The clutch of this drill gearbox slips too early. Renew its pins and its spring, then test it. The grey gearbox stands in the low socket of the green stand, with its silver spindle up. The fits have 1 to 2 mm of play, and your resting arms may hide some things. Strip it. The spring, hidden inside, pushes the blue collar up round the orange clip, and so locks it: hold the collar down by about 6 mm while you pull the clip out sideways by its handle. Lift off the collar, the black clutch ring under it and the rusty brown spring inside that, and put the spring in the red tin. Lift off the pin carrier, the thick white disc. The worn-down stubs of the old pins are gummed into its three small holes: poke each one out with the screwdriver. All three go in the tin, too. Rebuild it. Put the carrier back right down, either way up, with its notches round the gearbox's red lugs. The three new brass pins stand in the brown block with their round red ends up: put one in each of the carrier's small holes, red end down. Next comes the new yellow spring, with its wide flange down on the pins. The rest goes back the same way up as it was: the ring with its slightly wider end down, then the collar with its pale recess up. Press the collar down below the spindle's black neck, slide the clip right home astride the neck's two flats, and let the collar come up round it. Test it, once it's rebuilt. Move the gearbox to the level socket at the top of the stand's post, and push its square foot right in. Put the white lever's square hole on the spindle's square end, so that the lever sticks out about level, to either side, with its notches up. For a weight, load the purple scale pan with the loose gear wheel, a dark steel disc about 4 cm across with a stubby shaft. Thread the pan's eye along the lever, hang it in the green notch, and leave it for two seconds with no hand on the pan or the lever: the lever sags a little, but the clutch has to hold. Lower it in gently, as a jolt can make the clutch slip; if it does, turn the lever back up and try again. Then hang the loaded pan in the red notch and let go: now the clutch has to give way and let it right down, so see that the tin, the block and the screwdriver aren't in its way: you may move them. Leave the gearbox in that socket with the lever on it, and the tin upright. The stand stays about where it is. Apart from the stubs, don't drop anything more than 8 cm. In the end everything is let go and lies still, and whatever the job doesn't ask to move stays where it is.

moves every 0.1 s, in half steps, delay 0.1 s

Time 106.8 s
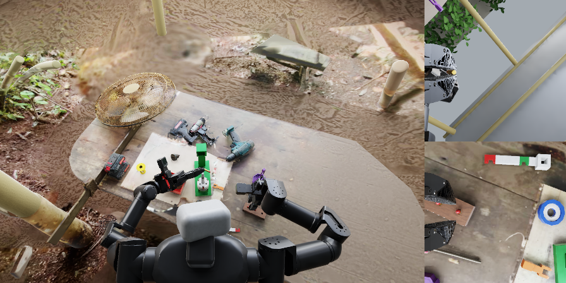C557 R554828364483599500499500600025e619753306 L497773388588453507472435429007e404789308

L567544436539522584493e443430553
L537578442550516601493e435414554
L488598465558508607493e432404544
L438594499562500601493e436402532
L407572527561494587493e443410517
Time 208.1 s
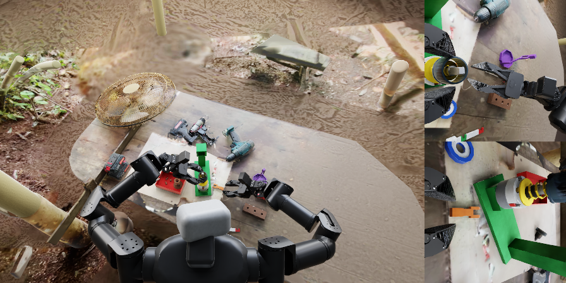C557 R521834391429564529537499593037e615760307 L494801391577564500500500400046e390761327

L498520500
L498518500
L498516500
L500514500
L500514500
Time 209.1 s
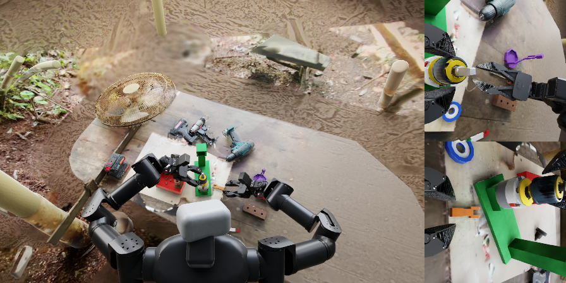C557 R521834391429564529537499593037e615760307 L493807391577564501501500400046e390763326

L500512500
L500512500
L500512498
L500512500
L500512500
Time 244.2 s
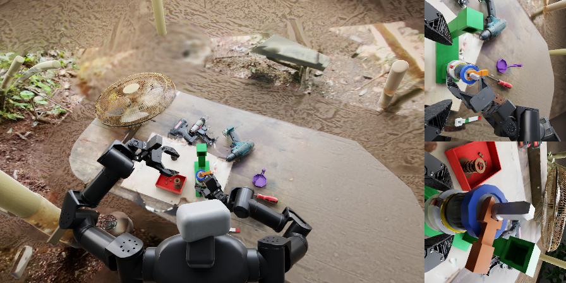C557 R489815397456553573578483560063e593781315 L468767390576564506507500400084e378748321

R500490504521478479490
R500488506523478479490
R500488508523478479490
R500490506523480479490
R500488508523480481490
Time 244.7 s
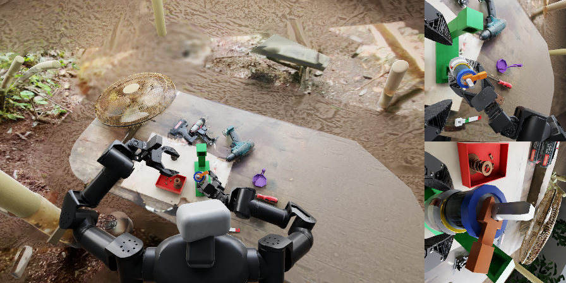C557 R489812399451546574560457567063e598773319 L468767390576564506507500400084e378748321

R498490506523478481490
R502490508523478479490
R502490508523480479490
R503488510523480479490
R500490508523480479490
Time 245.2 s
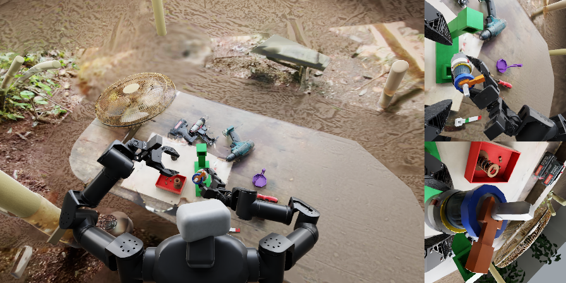C557 R488808401444540573538434565063e602766323 L468767390576564506507500400084e378748321

R503490512523480479490
R505492512523480479490
R509490514523480479490
R509492514523480479490
R509492516523482479490
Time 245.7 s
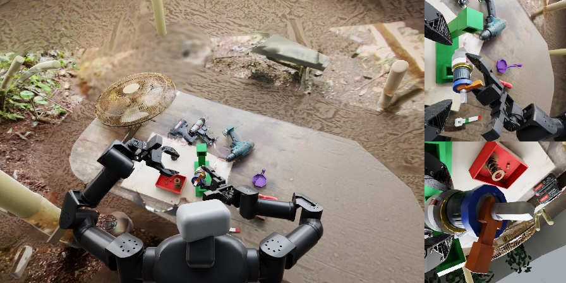C557 R487804402436536568512417555063e604758325 L468767390576564506507500400084e378748321

R507492516523482479490
R507490514523480481490
R509490516523482481490
R511494517523482479490
R509492518525482479490
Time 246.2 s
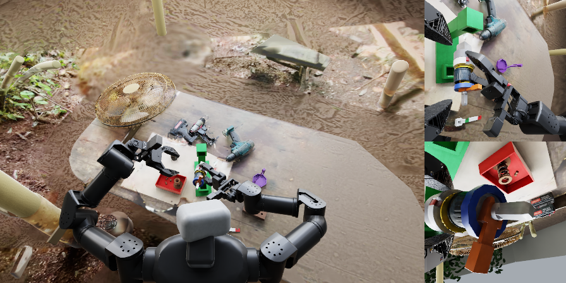C557 R486801404430534562488408536063e606752327 L468767390576564506507500400084e378748321

R509490520525482479490
R509490518523482479490
R509488520523482481490
R511488519525482481490
R513490521525484479490
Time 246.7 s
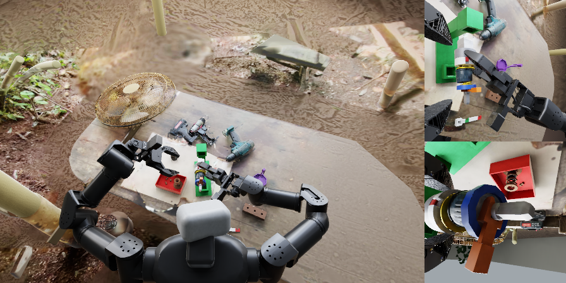C557 R486798405424534555467406512063e607746329 L468767390576564506507500400084e378748321

R511490521523484479490
R509492518513492489490
R507496516
R506500508
R506500508
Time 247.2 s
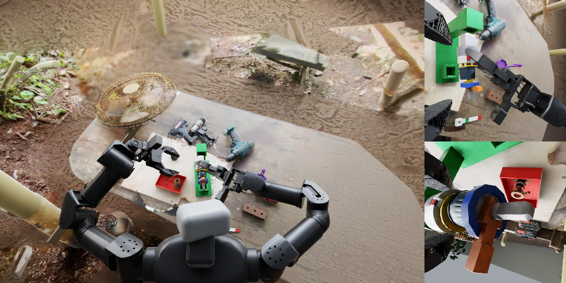C557 R486796407422536551456410497063e606743330 L468767390576564506507500400084e378748321

R506500508
R506500508
R506500508
R506500508
R506500508
R504502504
R502500502
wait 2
R502496506500504500490
R503492510500508502490
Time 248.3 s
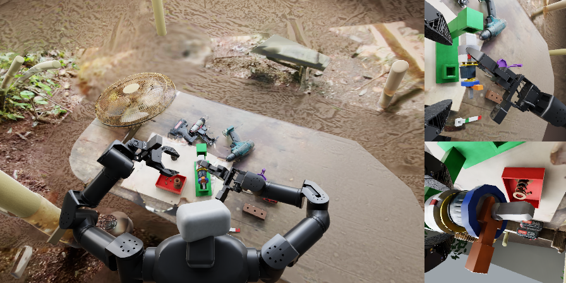C557 R487796408423536553456410497063e606743330 L468767390576564506507500400084e378748321

R498492506500506502490
R496496500
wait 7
R500500504
R500500508
R501500512
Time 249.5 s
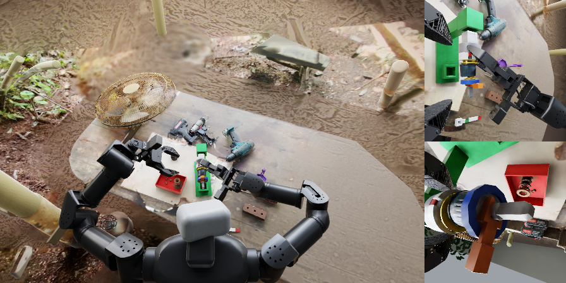C557 R487795410424535555457410498063e606743331 L468767390576564506507500400084e378748321

R501498514
R501498510
R501498510
R501498510
R501496512
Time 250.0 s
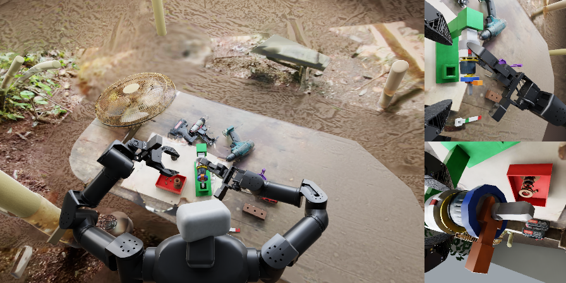C557 R487796412424535555457410499063e605743331 L468767390576564506507500400084e378748321

R501496512
R500500500
R500500500500500500490
hold
hold
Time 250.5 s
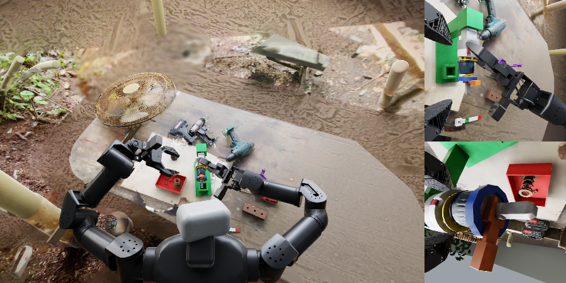C557 R486796412424535554457410499063e605743332 L468767390576564506507500400084e378748321

R502498504
R502498504
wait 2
R506496498
R512490493502500502490
R510492493
R502496496
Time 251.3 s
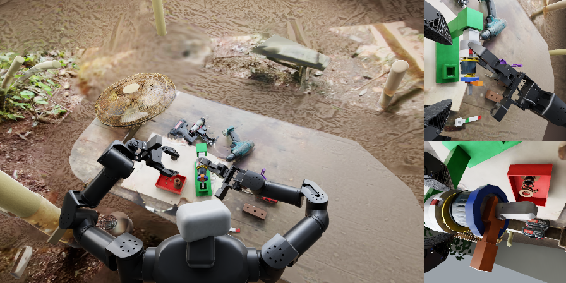C557 R488795411424535555457410498063e606743331 L468767390576564506507500400084e378748321

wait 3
R500500502
R500500506
R498500508
R499500510
R498500508
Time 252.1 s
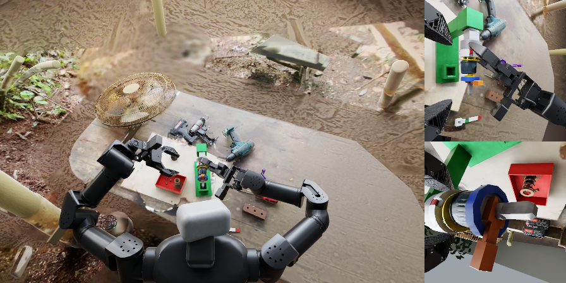C557 R487795412424534555458409498063e606743331 L468767390576564506507500400084e378748321

R501500510
R501498512
R501498512
R501496512
R501496514
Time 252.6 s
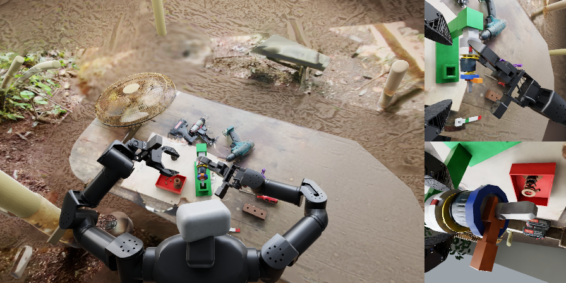C557 R487795413424535554458409498063e605743332 L468767390576564506507500400084e378748321

R501496514
R501496514
R501496514
R503496514
R503496514
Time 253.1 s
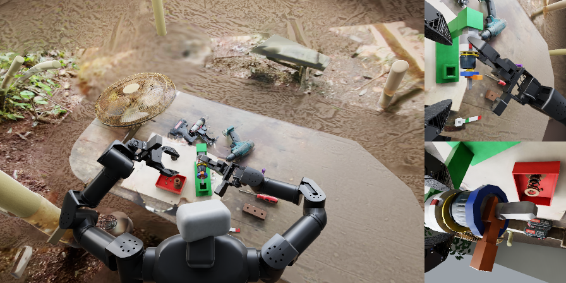C557 R487796416424535554458409498063e604743333 L468767390576564506507500400084e378748321

R501496514
R501496516
R503496514
R503496514
R503496514
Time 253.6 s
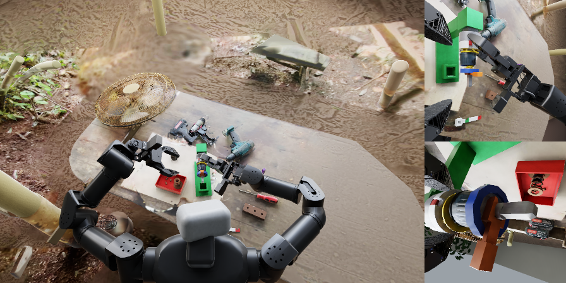C557 R487796418423535554458409498063e603743334 L468767390576564506507500400084e378748321

R503496516
R503496516
R503496516
R503496516
R503496516
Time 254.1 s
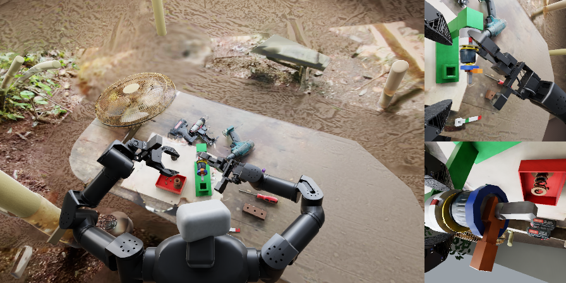C557 R487796420423535554458409498063e602743335 L468767390576564506507500400084e378748321

R503496514
R503496512
R500500500500500500490
hold
hold
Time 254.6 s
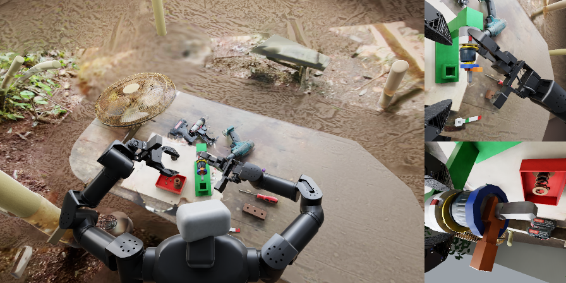C557 R486796421423535554458409498063e601743335 L468767390576564506507500400084e378748321

hold
R500500502500500500524
R500500502500500500524
R500500502500500500522
R502506498498500498510
R502510498
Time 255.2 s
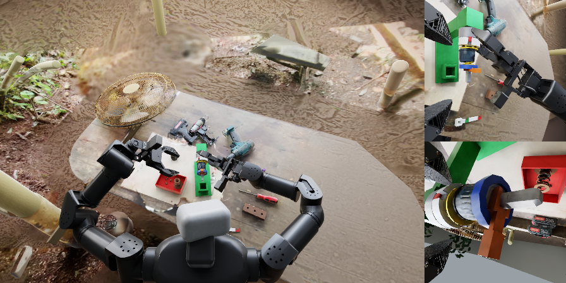C557 R486794421423534554458409497085e601743335 L468767390576564506507500400084e378748321

R502508498
R502508498
R502510498
R510506491
R517502487
R519500485
R517502487
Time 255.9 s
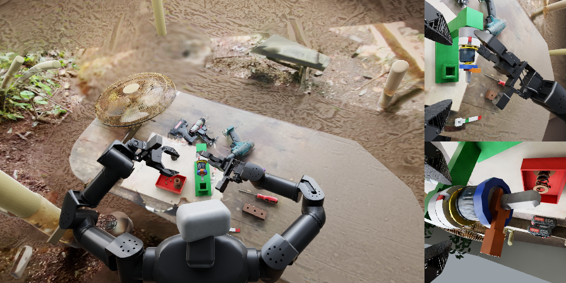C557 R488793420423534554458409498087e603742334 L468767390576564506507500400084e378748321

R515502487
R513502489
R509502489
R509502489
R511502489
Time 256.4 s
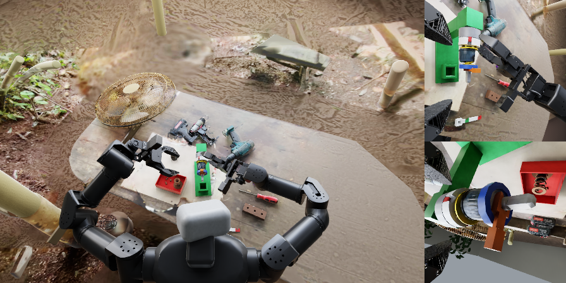C557 R491792418423534554458409498087e606741332 L468767390576564506507500400084e378748321

R512504491
R510504491
R508502492
R508502492
R508504494
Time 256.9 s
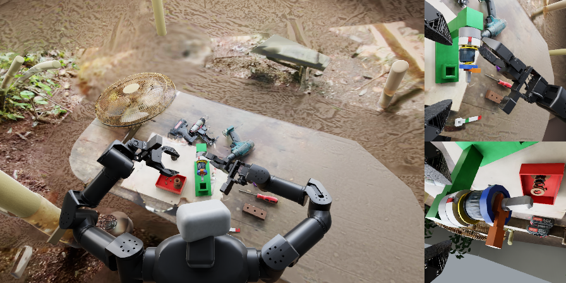C557 R493791416423534554458409498087e607740330 L468767390576564506507500400084e378748321

R510504493
R510504491
R508502492
R508502492
R508502492
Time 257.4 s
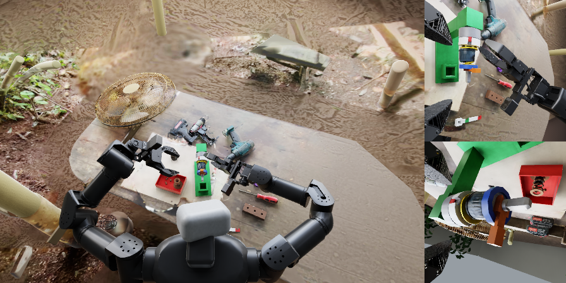C557 R495791415423534554458409498087e609740328 L468767390576564506507500400084e378748321

R510504493
R506504494
R504506496
R502506496
R502506498
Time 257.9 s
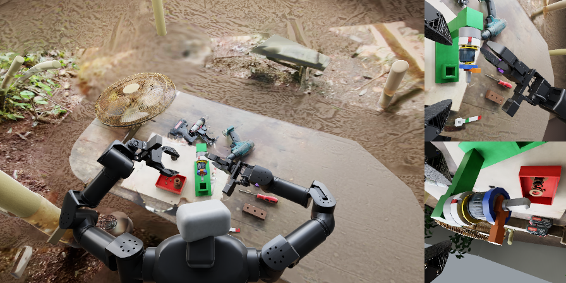C557 R496790414423534554458409498087e610740327 L468767390576564506507500400084e378748321

R502506498
R502506496
R502506496
R502506498
R502506498
R502506498
R502508498
R502508498
R502508498
R502508498
R502506498
R502506498
R502504498
R502504498
R502504500
R500504498
R500504498
R502504500
R502504500
R500504498
R502504500
R502504500
R500504500500500500464
R500504500500500500464
R502504498500500500470
R502504500500500500487
R502504500
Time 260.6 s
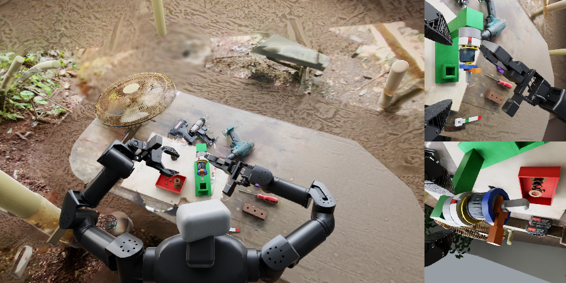C557 R496790414423534554458409497052e610740327 L468767390576564506507500400084e378748321

R502504500
R502504500
hold
R508482466
R514458433
R513442417
R513438417
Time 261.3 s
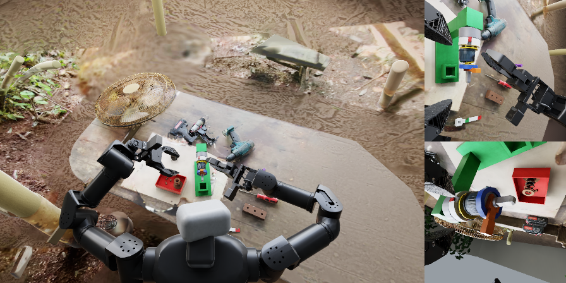C557 R498786406423535554457410498051e614738322 L468767390576564506507500400084e378748321

R507462450
R501484482
hold
hold
R500504498496502502500e500502498
R506520494486506505500e502510494
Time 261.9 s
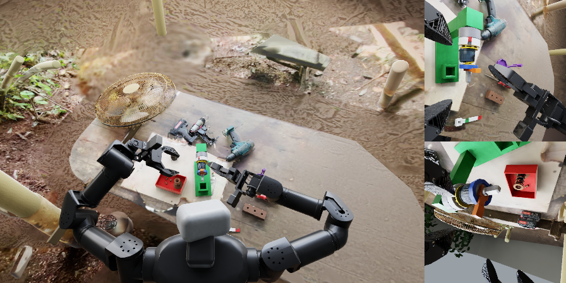C557 R500780398423534554458409498051e619736314 L468767390576564506507500400084e378748321

R511546485470512508500e503520488
R519570473457518512500e505528482
R522590459447522515500e507534476
R527608440437524515500e506536468
R526618422429524516500e508536464
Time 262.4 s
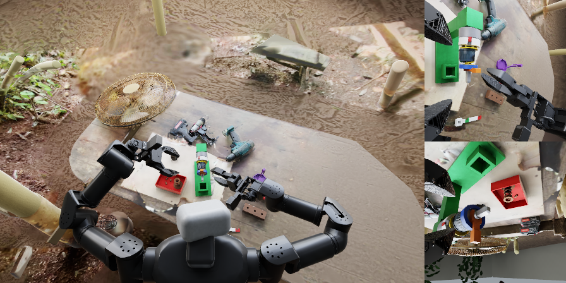C557 R504796392427546551469412535051e620742310 L468767390576564506507500400084e378748321

R527624404425526514500e508534460
R526620386423526512500e508530456
R523610369423522512500e509524453
R519594363425520512500e508518456
R515578365428518510500e508512460
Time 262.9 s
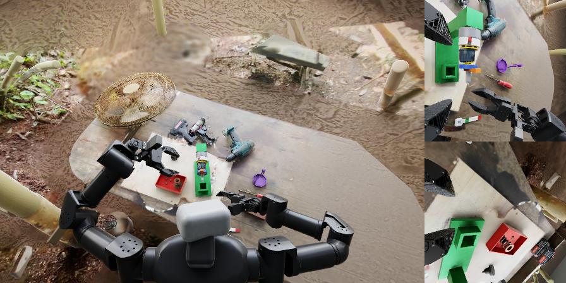C557 R511825365429565528492453588051e622749300 L468767390576564506507500400084e378748321

R509558371438514507500e506508464
R506538390448512505500e504504470
R501524416460508504500e503502478
R499512450478504503500e501500488
R501504480492502502500e502498494
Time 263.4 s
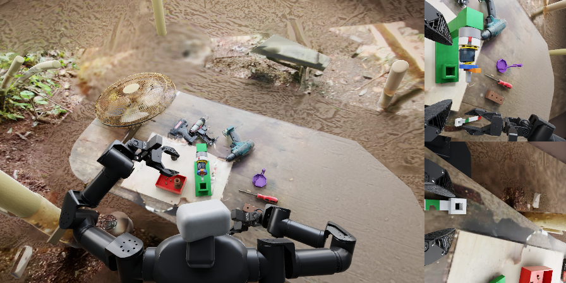C557 R512836338427569505504498600051e623751293 L468767390576564506507500400084e378748321

R502500494
hold
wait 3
R496504500
R494506500
R492508500
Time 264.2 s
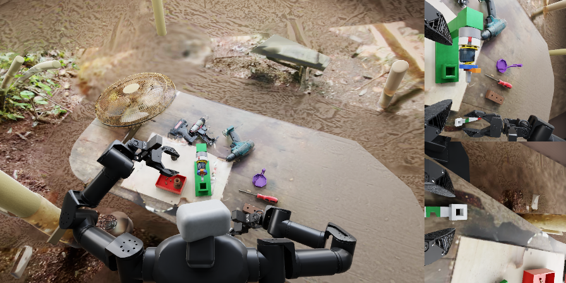C557 R512837336427568504505500600051e623751292 L468767390576564506507500400084e378748321

R492508498
R492508498
R492508496
R494510498
R494508496
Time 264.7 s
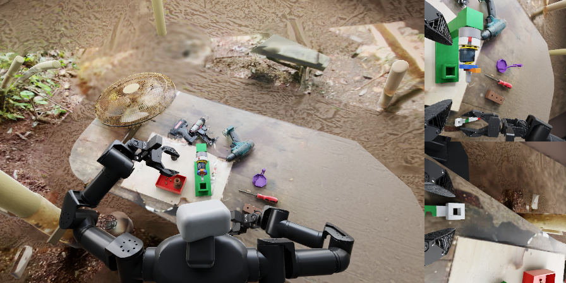C557 R510838337427568504505499600051e622753293 L468767390576564506507500400084e378748321

R494508496
R492508496500498498500
R492510498
R492506498
R494506498
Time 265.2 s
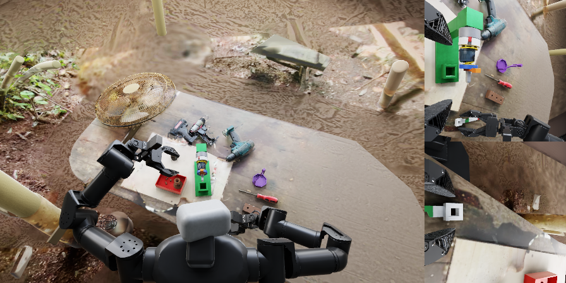C557 R509840337427569504504499600051e621755293 L468767390576564506507500400084e378748321

R496504498498500500460
R498504498498500500460
R500502498500500500460
R500502498500498500474
R500502498500498500473
